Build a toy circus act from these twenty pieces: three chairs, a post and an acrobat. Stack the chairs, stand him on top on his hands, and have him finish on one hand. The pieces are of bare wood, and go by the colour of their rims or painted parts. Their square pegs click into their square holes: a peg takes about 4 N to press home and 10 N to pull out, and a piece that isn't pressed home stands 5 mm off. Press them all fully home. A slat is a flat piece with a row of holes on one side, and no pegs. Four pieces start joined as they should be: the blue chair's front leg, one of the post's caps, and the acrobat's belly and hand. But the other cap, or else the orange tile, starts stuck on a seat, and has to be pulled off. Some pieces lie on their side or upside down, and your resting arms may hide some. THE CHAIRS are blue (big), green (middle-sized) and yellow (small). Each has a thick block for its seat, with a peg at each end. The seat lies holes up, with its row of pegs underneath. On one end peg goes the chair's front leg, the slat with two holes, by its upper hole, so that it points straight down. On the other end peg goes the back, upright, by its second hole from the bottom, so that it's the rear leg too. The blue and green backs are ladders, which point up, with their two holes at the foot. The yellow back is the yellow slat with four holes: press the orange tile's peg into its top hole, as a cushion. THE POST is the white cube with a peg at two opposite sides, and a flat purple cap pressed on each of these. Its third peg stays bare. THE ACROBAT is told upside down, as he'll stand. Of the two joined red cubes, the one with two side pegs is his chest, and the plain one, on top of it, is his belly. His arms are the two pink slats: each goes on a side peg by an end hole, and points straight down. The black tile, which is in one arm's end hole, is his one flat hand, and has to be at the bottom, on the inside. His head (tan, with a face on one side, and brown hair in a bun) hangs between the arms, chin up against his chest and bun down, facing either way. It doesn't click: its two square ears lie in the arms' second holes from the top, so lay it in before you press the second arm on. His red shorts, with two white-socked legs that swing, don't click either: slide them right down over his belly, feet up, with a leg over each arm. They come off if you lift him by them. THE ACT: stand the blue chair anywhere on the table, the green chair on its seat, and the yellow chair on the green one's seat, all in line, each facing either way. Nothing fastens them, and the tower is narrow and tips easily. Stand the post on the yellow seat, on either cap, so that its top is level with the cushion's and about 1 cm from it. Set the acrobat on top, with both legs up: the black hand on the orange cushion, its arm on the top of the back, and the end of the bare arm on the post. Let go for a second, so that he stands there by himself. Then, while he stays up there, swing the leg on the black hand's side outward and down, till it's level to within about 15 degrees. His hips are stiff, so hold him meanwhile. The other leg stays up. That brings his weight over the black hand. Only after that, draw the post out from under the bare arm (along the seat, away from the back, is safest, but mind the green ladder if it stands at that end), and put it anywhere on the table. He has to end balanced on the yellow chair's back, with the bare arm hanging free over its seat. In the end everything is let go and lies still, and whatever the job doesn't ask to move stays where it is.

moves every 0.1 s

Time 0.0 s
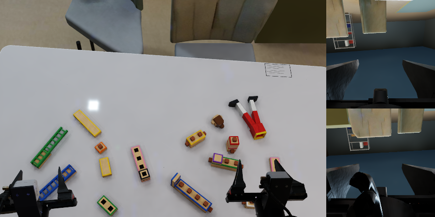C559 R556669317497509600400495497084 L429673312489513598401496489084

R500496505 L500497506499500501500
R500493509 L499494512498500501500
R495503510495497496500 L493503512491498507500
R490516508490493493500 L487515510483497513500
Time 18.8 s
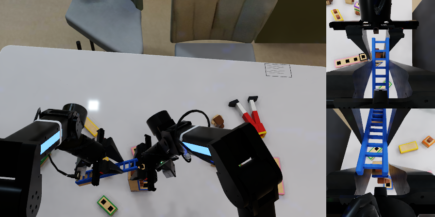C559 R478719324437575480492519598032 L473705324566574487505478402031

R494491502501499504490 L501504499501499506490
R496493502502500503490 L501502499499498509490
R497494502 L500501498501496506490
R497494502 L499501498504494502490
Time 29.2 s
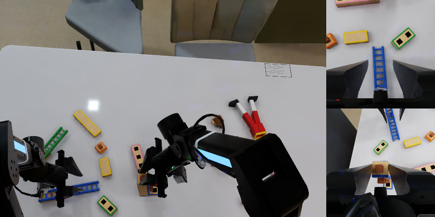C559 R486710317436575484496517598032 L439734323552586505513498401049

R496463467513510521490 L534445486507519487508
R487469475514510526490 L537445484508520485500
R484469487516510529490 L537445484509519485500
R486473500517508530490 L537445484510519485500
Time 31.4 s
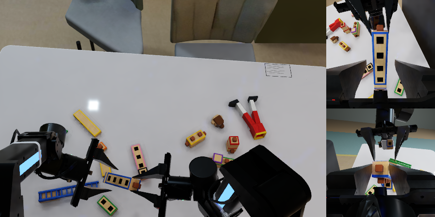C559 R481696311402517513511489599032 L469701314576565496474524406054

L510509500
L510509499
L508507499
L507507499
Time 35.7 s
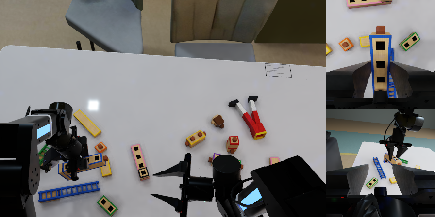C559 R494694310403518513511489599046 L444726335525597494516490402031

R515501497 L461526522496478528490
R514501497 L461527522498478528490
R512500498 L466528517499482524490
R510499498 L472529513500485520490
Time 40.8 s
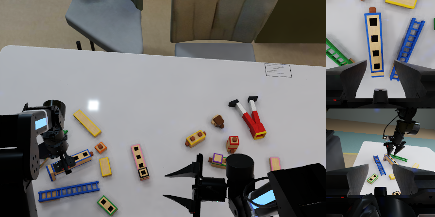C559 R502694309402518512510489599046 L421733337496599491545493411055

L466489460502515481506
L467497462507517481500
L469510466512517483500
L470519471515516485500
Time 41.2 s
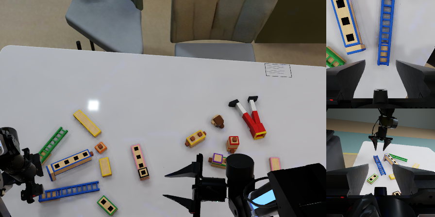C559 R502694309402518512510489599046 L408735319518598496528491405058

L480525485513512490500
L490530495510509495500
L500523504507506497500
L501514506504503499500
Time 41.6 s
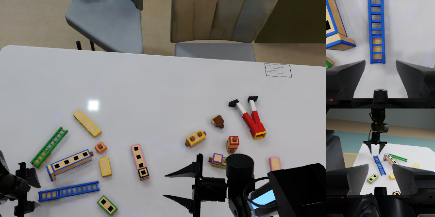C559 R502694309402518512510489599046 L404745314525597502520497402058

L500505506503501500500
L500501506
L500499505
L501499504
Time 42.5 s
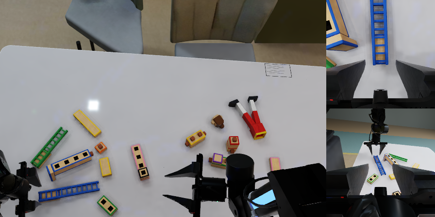C559 R502694309402518512510489599046 L404746316525597504519500402058

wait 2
L500506501
L501511501
L502513500
L501510500
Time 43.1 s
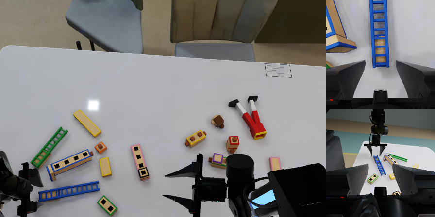C559 R502694309402518512510489599046 L405749316525597505518500402058

L500507500
L501507500499498501500
L501508500
L501509499
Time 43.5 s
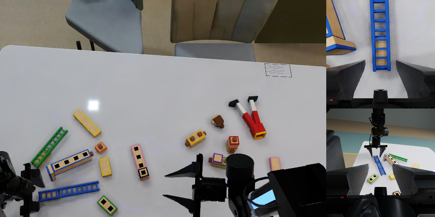C559 R502694309402518512510489599046 L405751316525597505519500402058

L500508498
L499505499499499500460
L499503499499499500460
L499502499499499500460
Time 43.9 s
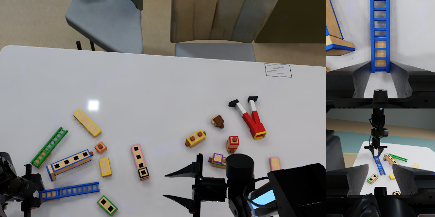C559 R502694309402518512510489599046 L405753316524597505519500402031

L500501498499499500469
L500501498499499500469
L500502498499499500469
L500501499
L499501499
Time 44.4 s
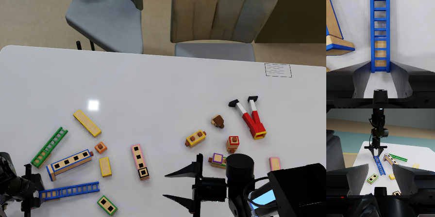C559 R502694309402518512510489599046 L405753316525597505520500402031

L499501499
L500501499
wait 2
R499500502503499499507 L499497499
R498500503507498498507 L499493499
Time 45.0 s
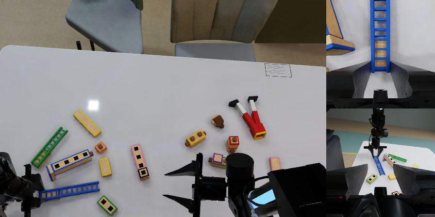C559 R501694309402518512510488599049 L405753316525597505520500402031

R496501506516497495505 L501483499
R495502509523495493500 L504472501
R494503512529494491500 L512469506500502499490
R494504512530493490500 L519472507498504497490
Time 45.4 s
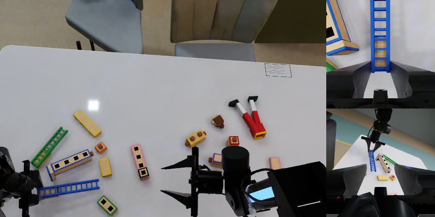C559 R499694314403521511501457590053 L407744317524597503518498402031

R494505512531492489500 L525476506497504496490
R494505511531492489500 L527477507497504496490
R494505511531491490500 L528479509497504496490
R494505512531491490500 L529480510497504496490
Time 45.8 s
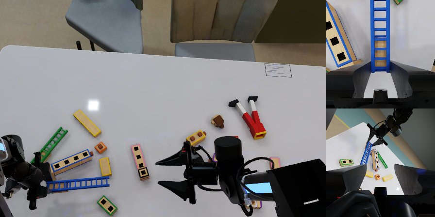C559 R497695318404527510486427567053 L416738320526596496512493401031

R494505512531490490500 L530480509497503496490
R494505511531490490500 L530480509497503496490
R494505511531489490500 L529479509496504496490
R494504512531488490500 L530479508496504496490
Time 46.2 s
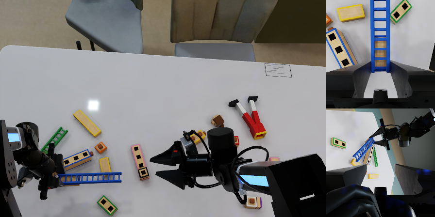C559 R494695323406532508472409531053 L426732324528595490506488401031

R494504512530487490500 L530479507496504496490
R494505511530487491500 L530479507496503496490
R495505511530486491500 L530479508496503497490
R495505511530486491500 L530479508495503497490
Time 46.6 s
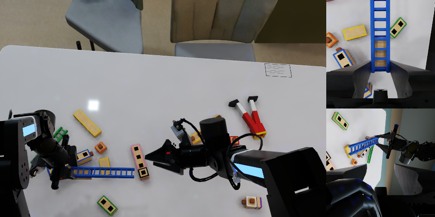C559 R492696327408538505462408491053 L437726327529594483500483402031

R494504511530485491500 L530479507495503497490
R494505511530484491500 L530480505495503497490
R494504511530484492500 L530481504494504497490
R495505511529483492500 L529481505494504497490
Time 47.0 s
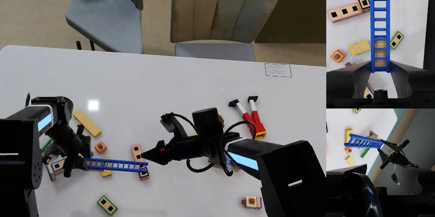C559 R489696331410543503460420456053 L446720331529593478494479402031

R494504511529482493500 L529481504494503497490
R494505510528482493500 L529481503493503498490
R492506510528482493500 L530480503493503498490
R491506510528481493500 L529480503493504498490
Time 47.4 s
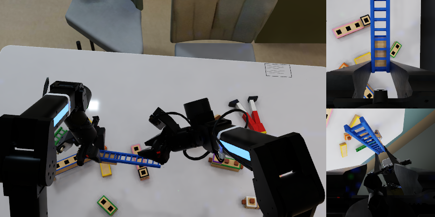C559 R486697336413549499472447420053 L457714336528591470488473405031

R489508508523483494500 L525483502494503498490
R487510506519486495500 L521485500494502499490
R487511502510492497500 L514488499495501499490
R488510501504497499500 L510491498496500499490
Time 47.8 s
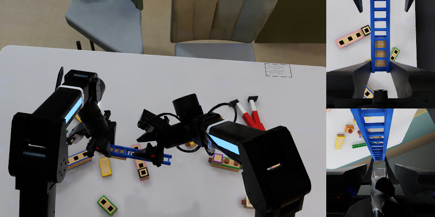C559 R481700337415553495483465408053 L463710337527590465484468407031

R493506501 L505494497497499499490
R497502502 L504495497
R499501502 L503495498
L503496498
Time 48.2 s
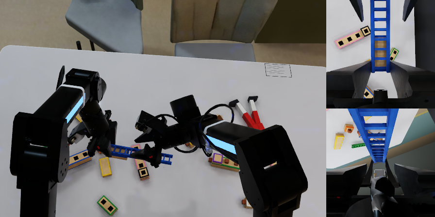C559 R480701337415552496484466407053 L464710337526590464484467407031

L503496498
L503496498
L502497498
L502498499
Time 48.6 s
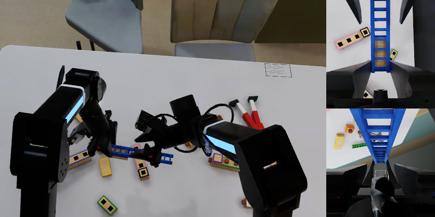C559 R480701338415553496483466407053 L464709337527589463485466407031

hold
hold
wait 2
R493504500501500502500
R488508500501500503500
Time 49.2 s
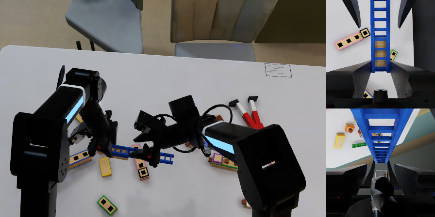C559 R478702338415552496484467407053 L465709337528589463485466407031

R488508499501500504500
R490505499501501504500
R491503500500501504500
R492502500500500503500
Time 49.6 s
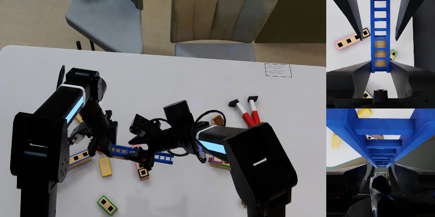C559 R475705338413549498484467407053 L465709337528589463485466407031

R493502499500500503500
R495501498
R495501498500499503500
R494502499500499503500
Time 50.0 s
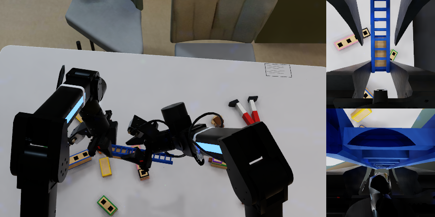C559 R473707338412547499484467407053 L465709337528589463485466407031

R494502498
R496500498500500502460
R499499499500500502460
R500499499500499501460
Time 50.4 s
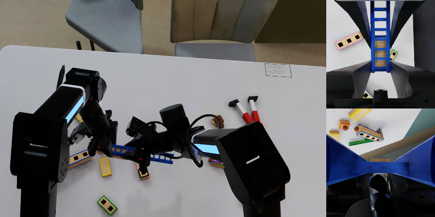C559 R472707337411546498484467407031 L465709337528589463485466407031

R500499500500500501469
R501499500500500501469
R500499500500500501469
hold
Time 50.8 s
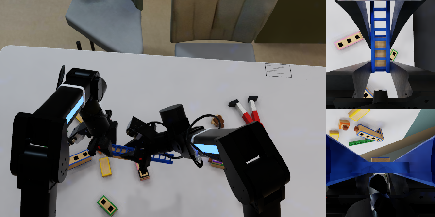C559 R472707337411546498484467407031 L465709337528589463485466407031

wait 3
L500500499500500499516
L500500499500500499516
L499500500501500500513
L498500502
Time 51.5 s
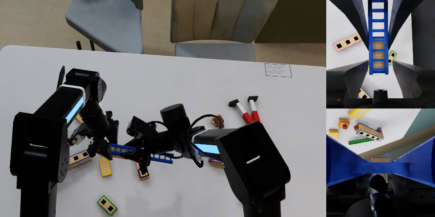C559 R472707337411545499485467407031 L465709336529588463484466407045

L498500502
L498501502
L499501501
hold
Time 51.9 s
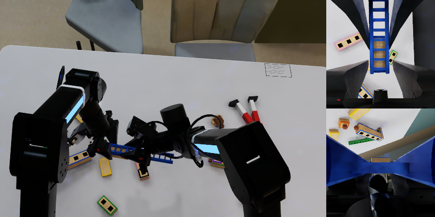C559 R472707337411545499485467407031 L465709337528589464484467407046

hold
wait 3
L498492503
L496484506
L489478507504508495500
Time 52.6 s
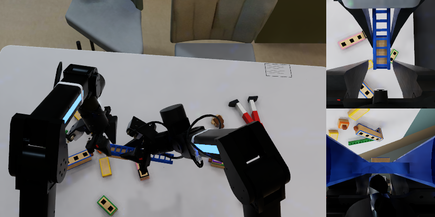C559 R472707337411545498485467407031 L464705339529589465483469406046

L484477505508516490500
L482485505513523486513
L484494504516526484513
L486502504517528484507
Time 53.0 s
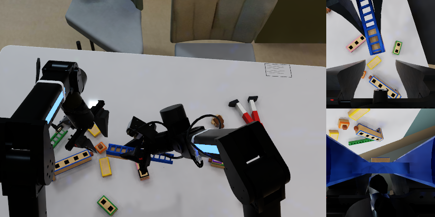C559 R472707337411545498485467407031 L456701340534590471456488411057

L487505505519529485500
L487507506521529486500
L487508507522529487500
L487509507523528488500
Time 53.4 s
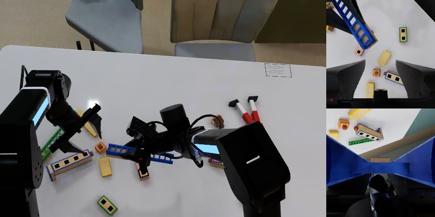C559 R472707337411545498485467407031 L450704340539590481429516431058

L487510507523528489500
L487511508524529490500
L487511508525529491500
L488511507525529492500
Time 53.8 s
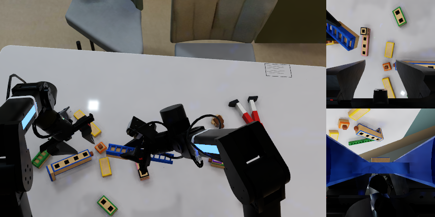C559 R472707337411545498485467407031 L444709340543590491414538466058

L488512508526529492500
L488513509526529493500
L487513509527528495500
L488513509527528496500
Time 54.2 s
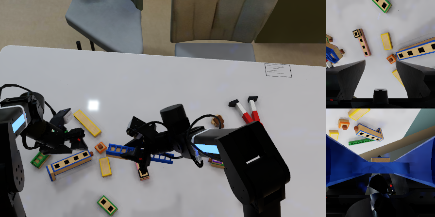C559 R472707337411545498485467407031 L438715341547588501412546508058

L488514509527528497500
L488515509528528498500
L488517508528528499500
L489519508528528500500
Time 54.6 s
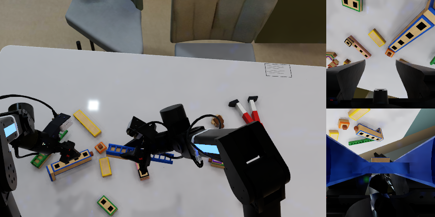C559 R472707337411545498485467407031 L432721342548587513421536549058

L489521509528528501500
L489524509528528503500
L489526508528527504500
L494527508523522503500
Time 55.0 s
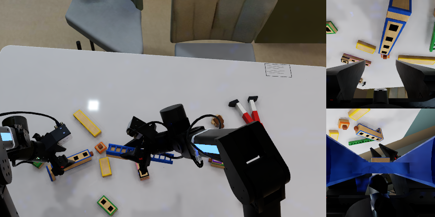C559 R472707337411545498485467407031 L426731343548585523440512579058

L498529508518517502500
L503523507511511500500
L506516506506505498500
L506506505504502497500
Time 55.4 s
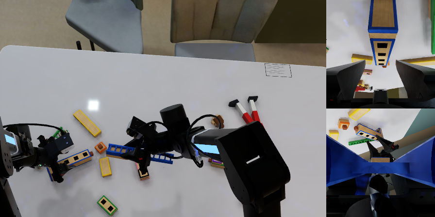C559 R472707337411545498485467407031 L425740344548584527449502586058

L506501505503502497500
L505499503502501497500
L506499502502501497500
L506499501502501497500
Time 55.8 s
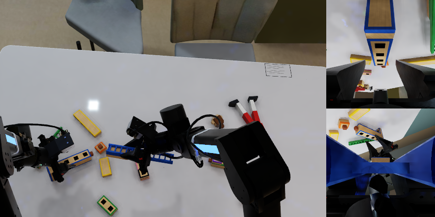C559 R472707337411545498485467407031 L426740345548583528449500586058

L506499501501501497500
L504500501
L502500500
hold
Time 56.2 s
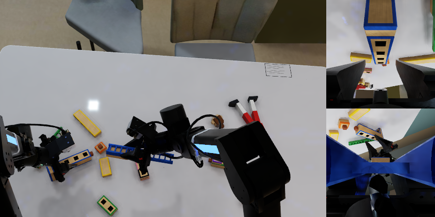C559 R472707337411545498485467407031 L427740345550582528450501587058

hold
hold
hold
L502506501
L504510502
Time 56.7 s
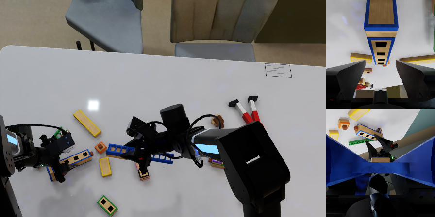C559 R472707337411545498485467407031 L427741345550582528450501587058

L504511502
L502509503
L501507503
L501506503
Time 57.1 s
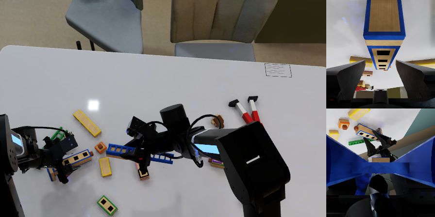C559 R472707337411545498485467407031 L428744345550582528450501587058

L502506503
L502507502
L501507502
L500504502500501500460
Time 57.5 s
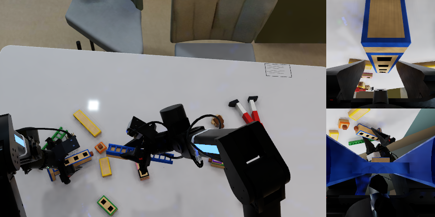C559 R472707337411545498485467407031 L429747346551582528450501587051

L499501502500501500460
L500500501500500500460
L500501499500500500469
L500500499500500500469
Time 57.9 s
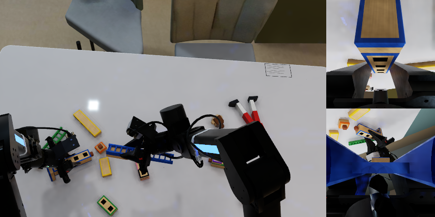C559 R472707337411545498485467407031 L429747346551582528451501587031

L500500499500500500469
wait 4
R503506498499500499490 L500497500
R505512496497501499490 L500494500
R510515496487506496490 L500484500
R514514499478511494490 L501475502
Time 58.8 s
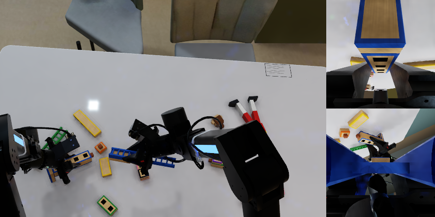C559 R473710336412547497482461410031 L430745345551582527450503587031

R516511502472515493490 L507473502500501501490
R517511501470516492490 L513476499498502501490
R517510501469517491490 L519481495496503501490
R516509501469517491490 L521484495496503501490
